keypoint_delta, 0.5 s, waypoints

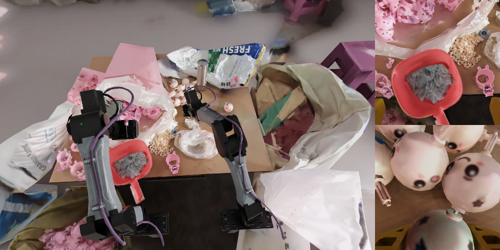R 5 911 691, -15 76 64, 98 0 22, 43. L -252 622 378, -1 88 48, 100 -2 4, 93. Camera 936, -1 84 54, 100 1 0

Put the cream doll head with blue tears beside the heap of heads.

R501499501475502494525502505
